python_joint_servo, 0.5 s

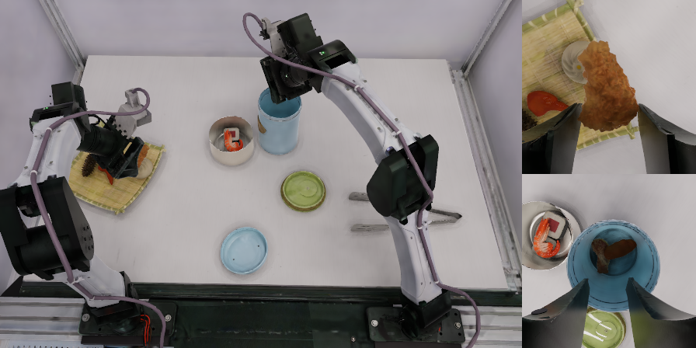R joints 31 129 133 -54 -1 1, 473 -15 195, 54 35 -77, 52 -86 -2, 34. L joints 15 92 70 -53 32 57, 326 329 124, 36 -44 -82, -73 -68 4, 51. Camera -175 13 945, 50 2 -87, 2 -100 0
right.servo_j([0.543, 2.251, 2.316, -0.945, -0.020, 0.016])
right.gripper.move(0.034)
left.servo_j([0.262, 1.602, 1.220, -0.923, 0.554, 0.998])
left.gripper.move(0.051)

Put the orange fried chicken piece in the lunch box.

right.servo_j([0.519, 2.119, 2.197, -0.958, -0.212, 0.121])
right.gripper.move(0.046)
left.servo_j([0.084, 1.431, 1.086, -0.792, 0.638, 0.830])
left.gripper.move(0.044)
